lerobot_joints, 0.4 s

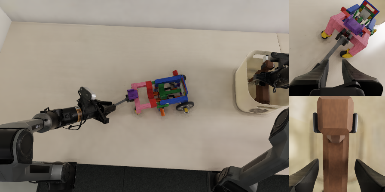R joints -29 113 -84 10 53 -30, 389 -478 111, 25 -1 -97, -8 -100 -1, 60. L joints 0 92 -19 79 -49 -55, 258 146 94, 43 -71 -56, -61 -69 39, 22. Camera -3 0 878, 37 2 -93, 6 -100 0
{"right_j1.pos": -29.2, "right_j2.pos": 112.6, "right_j3.pos": -83.9, "right_j4.pos": 9.5, "right_j5.pos": 53.2, "right_j6.pos": -29.6, "right_grip.pos": 63, "left_j1.pos": -0.3, "left_j2.pos": 92.1, "left_j3.pos": -19.4, "left_j4.pos": 78.7, "left_j5.pos": -48.7, "left_j6.pos": -55.2, "left_grip.pos": 24}

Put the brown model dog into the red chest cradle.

{"right_j1.pos": -28.8, "right_j2.pos": 114.6, "right_j3.pos": -82.9, "right_j4.pos": 9.9, "right_j5.pos": 49.9, "right_j6.pos": -29.9, "right_grip.pos": 64, "left_j1.pos": -0.3, "left_j2.pos": 92.1, "left_j3.pos": -19.4, "left_j4.pos": 78.7, "left_j5.pos": -48.7, "left_j6.pos": -55.2, "left_grip.pos": 24}
